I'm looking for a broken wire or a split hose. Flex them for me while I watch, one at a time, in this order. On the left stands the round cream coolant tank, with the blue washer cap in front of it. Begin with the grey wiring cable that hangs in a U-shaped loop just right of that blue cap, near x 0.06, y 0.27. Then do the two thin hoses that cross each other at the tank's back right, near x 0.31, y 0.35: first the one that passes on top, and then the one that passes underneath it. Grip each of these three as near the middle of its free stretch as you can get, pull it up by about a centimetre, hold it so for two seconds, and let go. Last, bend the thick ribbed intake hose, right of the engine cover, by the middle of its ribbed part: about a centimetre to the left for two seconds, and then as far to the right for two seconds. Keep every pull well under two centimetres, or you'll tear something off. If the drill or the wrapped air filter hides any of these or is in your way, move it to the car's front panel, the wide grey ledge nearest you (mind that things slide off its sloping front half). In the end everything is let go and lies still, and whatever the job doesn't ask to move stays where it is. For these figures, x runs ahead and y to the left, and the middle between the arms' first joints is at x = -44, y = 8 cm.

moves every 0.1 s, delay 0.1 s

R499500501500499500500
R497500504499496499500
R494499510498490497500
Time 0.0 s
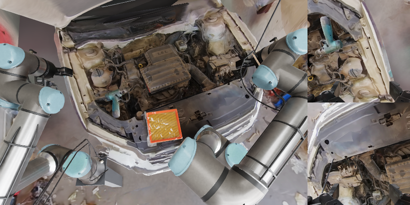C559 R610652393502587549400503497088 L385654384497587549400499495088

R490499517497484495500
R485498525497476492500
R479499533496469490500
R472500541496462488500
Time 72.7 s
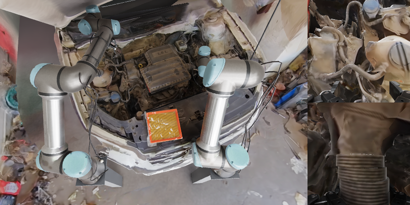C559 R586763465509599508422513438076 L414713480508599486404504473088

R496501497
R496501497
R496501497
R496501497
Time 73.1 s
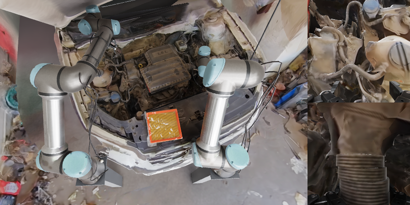C559 R586763465509599508422513438076 L414713480508599486404504473088

R496501497
R496501497
R496501497
R496501497
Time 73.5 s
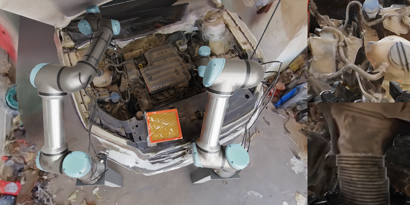C559 R586763465509599508422513438076 L414713480508599486404504473088

R496501497
R496501497
R496501497
R496501497
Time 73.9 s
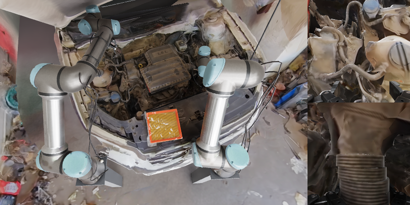C559 R586763465509599508422513438076 L414713480508599486404504473088

R496501497
R496501497
R498501498
R501501500
R503501502
R504501503
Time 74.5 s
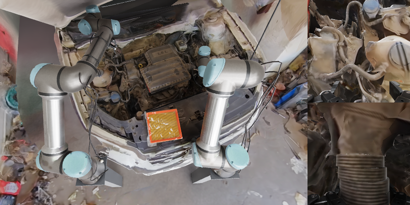C559 R586763465509599508422513438076 L414713480508599486404504473088

R505501503
R505501503
R504501503
R504501503
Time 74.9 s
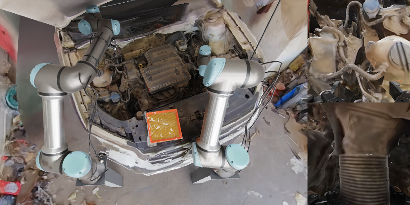C559 R588763466509599508422512438076 L414713480508599486404504473088

R504501503
R504501503
R504500503
R504500503
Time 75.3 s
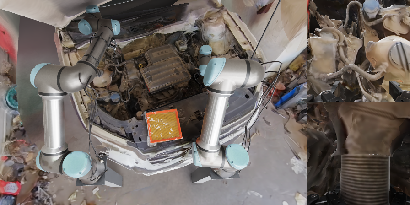C559 R589764466509599508422512438076 L414713480508599486404504473088

R504500503
R504500503
R504500503
R505500503
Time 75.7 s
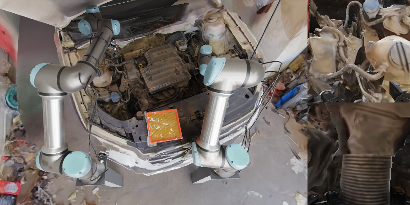C559 R589764467509599507422512438076 L414713480508599486404504473088

R505499503
R505499504
R505499504
R505499504
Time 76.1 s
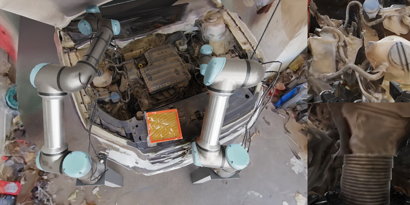C559 R590764467509599507423511438076 L414713480508599486404504473088

R506499504
R506499504
R505498504
R504498503
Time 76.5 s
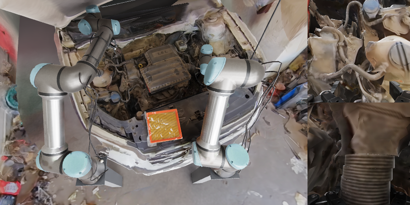C559 R590764468508599507423511438076 L414713480508599486404504473088

R504498503
R504498502
R504498502
R504498502
R504498502
R504498502
R504498502
R504498502
R503498502
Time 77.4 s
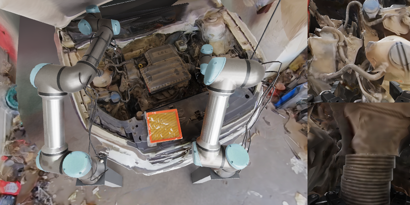C559 R590764468508599507423511438076 L414713480508599486404504473088

R504498502
R504498502
R504498502
R503498502
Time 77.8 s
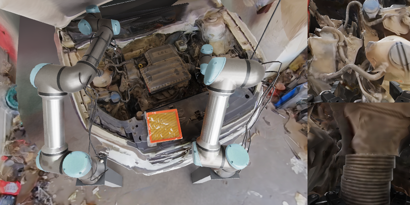C559 R590764468508599507423511438076 L414713480508599486404504473088

R504498502
R504498502
R504498502
R504498502
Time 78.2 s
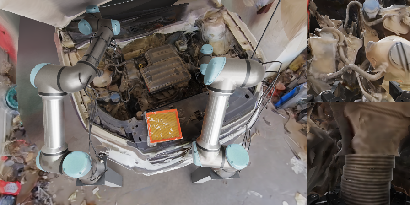C559 R590764468508599507423511438076 L414713480508599486404504473088

R504498502
R503498502
R503498502
R504498502
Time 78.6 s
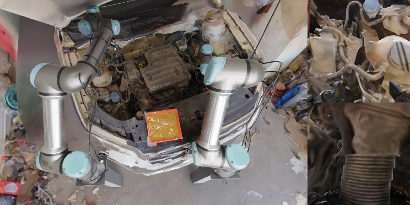C559 R590764468508599507423511438076 L414713480508599486404504473088

R504498502
R504498502
R504498502
R503498502
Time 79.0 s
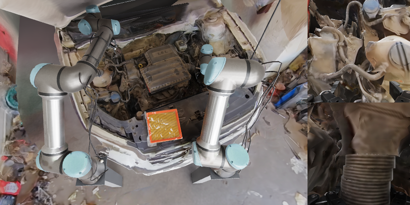C559 R590764468508599507423511438076 L414713480508599486404504473088

R503498502
R499498499
R494498495
R490498493
R492498494500501499514
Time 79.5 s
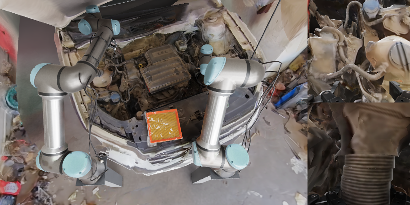C559 R589764467508599507423511438076 L414713480508599486404504473088

R495498496500501499513
R497498498500501499513
R498498499500500499513
R498489498500500500513
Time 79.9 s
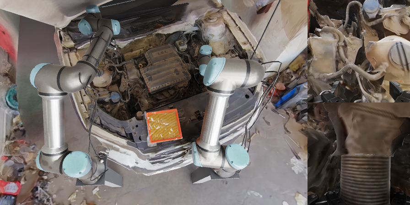C559 R589764466509599507422511438088 L414713480508599486404504473088

R496478499
R495459497
R493443497
R493429494
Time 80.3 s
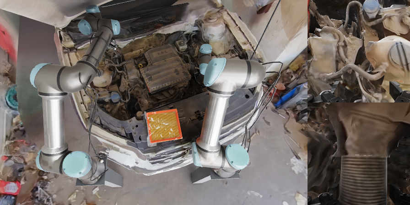C559 R588758465509599507422511438088 L414713480508599486404504473088

R492422491
R492418482
R491416474
R492420465
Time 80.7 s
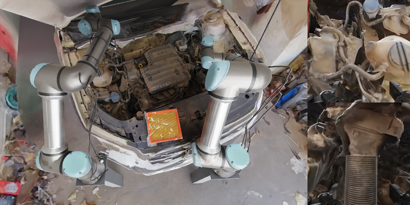C559 R586740462509599507422511438088 L414713480508599486404504473088

R492425458
R494445465
R496464475
R497479485
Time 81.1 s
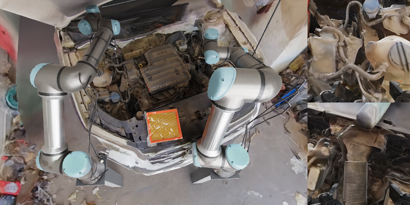C559 R585724454509599507422511438088 L414713480508599486404504473088

R498489492
R499494496
R499497498
hold
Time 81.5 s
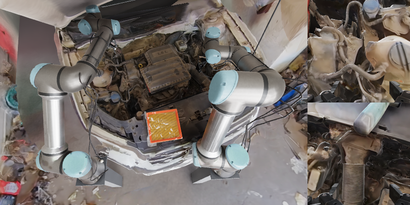C559 R585721452509599507422511438088 L414713480508599486404504473088

hold
hold
hold
hold
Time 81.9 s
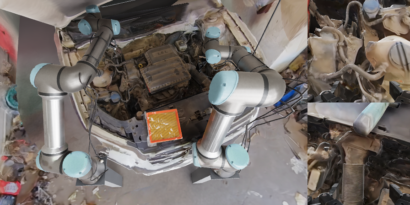C559 R585721451509599507422511438088 L414713480508599486404504473088

hold
hold
hold
hold
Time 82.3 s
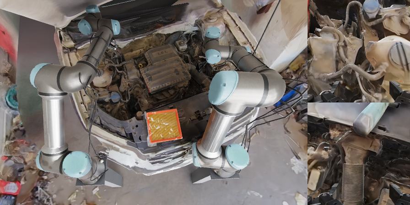C559 R585721452509599507422511438088 L414713480508599486404504473088

hold
hold
hold
hold
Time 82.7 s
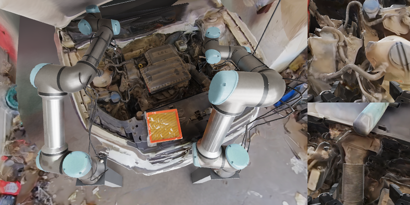C559 R585721452509599507422511438088 L414713480508599486404504473088

hold
hold
hold
hold
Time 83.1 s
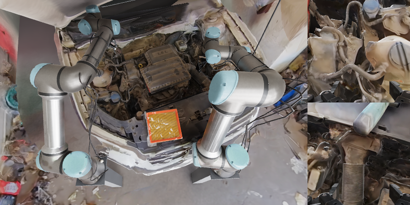C559 R585721452509599507422511438088 L414713480508599486404504473088

done
